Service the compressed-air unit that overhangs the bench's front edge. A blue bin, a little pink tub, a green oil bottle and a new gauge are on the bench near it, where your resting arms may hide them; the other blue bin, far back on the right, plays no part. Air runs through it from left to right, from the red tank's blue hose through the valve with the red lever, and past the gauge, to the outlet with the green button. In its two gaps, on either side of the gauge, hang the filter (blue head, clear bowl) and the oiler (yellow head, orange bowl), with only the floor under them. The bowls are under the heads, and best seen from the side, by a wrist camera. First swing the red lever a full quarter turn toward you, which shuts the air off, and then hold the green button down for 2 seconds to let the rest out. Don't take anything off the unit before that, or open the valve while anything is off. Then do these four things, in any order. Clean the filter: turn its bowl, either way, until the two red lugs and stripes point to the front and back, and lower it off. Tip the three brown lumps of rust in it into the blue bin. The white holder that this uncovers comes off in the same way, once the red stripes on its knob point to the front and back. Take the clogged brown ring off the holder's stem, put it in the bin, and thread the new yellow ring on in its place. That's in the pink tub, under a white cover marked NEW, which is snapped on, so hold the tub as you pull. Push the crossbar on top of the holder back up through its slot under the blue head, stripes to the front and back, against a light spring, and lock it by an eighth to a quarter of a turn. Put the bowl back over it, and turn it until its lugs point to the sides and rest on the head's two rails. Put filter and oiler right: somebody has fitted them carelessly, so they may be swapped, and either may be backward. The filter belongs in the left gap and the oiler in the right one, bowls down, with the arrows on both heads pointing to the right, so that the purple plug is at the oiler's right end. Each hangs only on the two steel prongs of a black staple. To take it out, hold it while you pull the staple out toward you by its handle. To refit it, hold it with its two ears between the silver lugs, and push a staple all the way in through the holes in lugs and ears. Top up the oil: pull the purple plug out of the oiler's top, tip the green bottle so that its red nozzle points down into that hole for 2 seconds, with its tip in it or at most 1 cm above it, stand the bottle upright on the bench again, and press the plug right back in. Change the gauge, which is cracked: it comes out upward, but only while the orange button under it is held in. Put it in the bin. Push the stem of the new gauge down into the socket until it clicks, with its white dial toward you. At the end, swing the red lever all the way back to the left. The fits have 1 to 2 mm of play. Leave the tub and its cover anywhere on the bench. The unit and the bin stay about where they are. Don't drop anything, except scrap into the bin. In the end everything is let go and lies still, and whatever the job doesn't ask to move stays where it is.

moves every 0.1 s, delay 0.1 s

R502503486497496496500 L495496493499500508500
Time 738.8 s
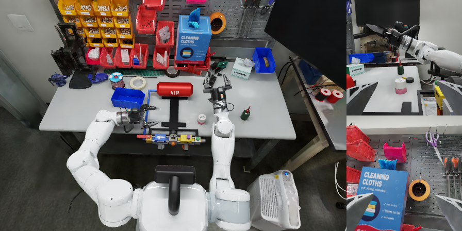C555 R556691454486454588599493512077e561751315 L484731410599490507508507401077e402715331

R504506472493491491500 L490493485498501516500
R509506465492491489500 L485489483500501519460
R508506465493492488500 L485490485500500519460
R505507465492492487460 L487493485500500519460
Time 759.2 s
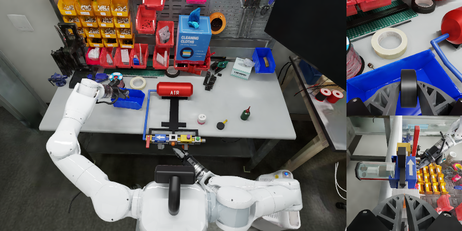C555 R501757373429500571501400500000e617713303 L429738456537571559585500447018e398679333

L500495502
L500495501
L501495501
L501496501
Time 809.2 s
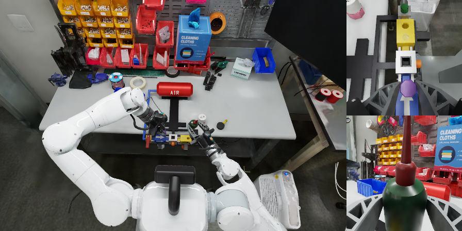C555 R526725396445493583584501555044e603734265 L492739386547588498496500400019e405658333

R532510515497504498490 L536502498
R531509515497503498490 L535503498
R532510516497503498490 L536503498
R532509515497503498490 L536504498
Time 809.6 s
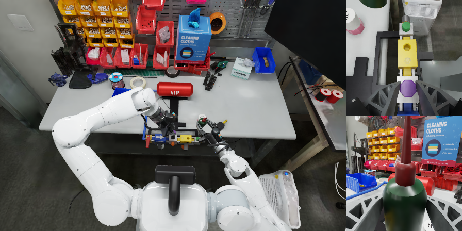C555 R539728402449497586586501551044e606731265 L505739386547588499497501400019e412657339

R532510515497503497490 L536504498
R532509516497503497490 L536503498
R532509516497503498490 L529508498
R532508516497503498490 L523514497
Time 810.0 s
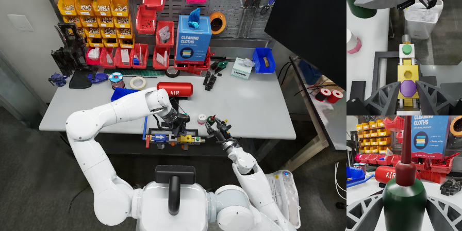C555 R551732407452503588588501548044e608729267 L519740386547588499496501400019e420656345

R532508516497503498490 L511511497
R532508516497503498490e508491509 L504504497
R532508515497503498490e509490509
R531508515497503498490
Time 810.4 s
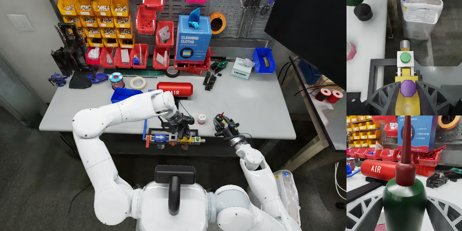C555 R564736413456508589590502544044e611726270 L524743385547588498496500400019e424657347

R531508516497503498490
R532508516497503498490
R531509515497503498490
R531510515497503498490
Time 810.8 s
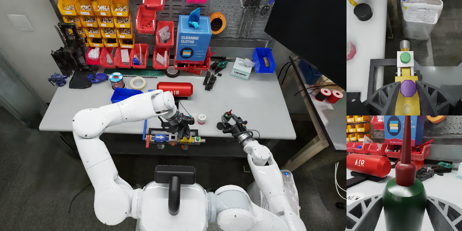C555 R577739419460513591591501541044e613724274 L524743385547588498496500400019e424657347

R531510515497503499490
R531509515497503499490
R531509515497503498490
R531509515497503498490
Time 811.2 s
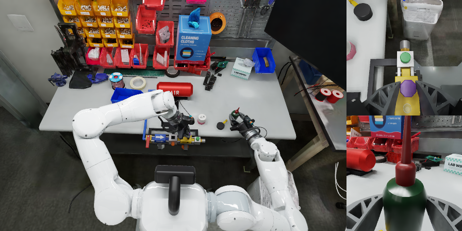C555 R590743424463517591593501537044e614723278 L524743385547588498496500400019e424657347

R530509515496503498490
R529509515496503499490
R518505510
R516505508499501499490
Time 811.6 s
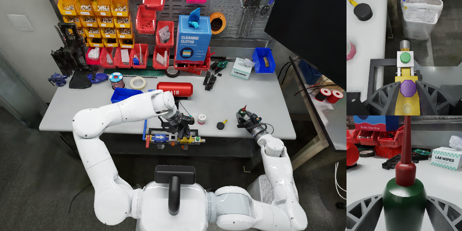C555 R601746429467522592594501533044e615722284 L524743385547588498496500400019e424657347

R516506508498501498490
R518506508498502499490
R512504506
R507508504
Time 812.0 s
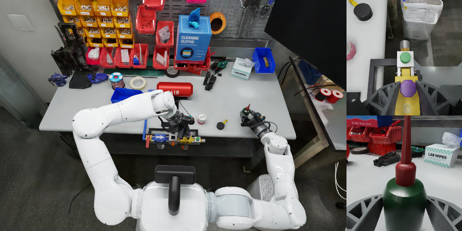C555 R607747432469524592595501532044e615722287 L524743385547588498496500400019e424657347

R503510502
R501510501499501499490
R501508501
R501508501
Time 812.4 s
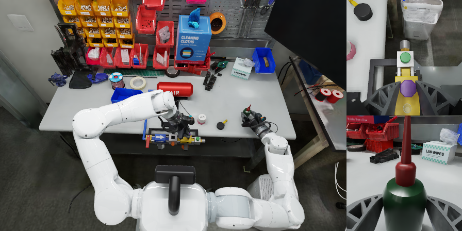C555 R609750433470525592595500531044e615723289 L524743385547588498496500400019e424657347

R502509501
R501508501
R500505500
R499503500
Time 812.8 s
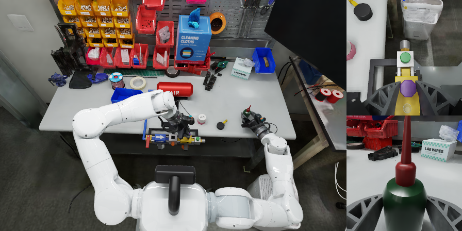C555 R610753433471525592595500530044e614724289 L524743385547588498496500400019e424657347

hold
hold
hold
hold
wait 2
